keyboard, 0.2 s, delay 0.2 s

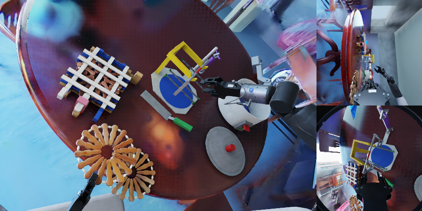R 461 513 457, -42 78 46, 79 57 -24, 35. L 126 605 122, 41 0 91, 0 -100 0, 6. Camera 697, 40 77 49, 89 -46 0

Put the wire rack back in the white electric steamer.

R> d8 r6 w20 e3 j3 L> x6
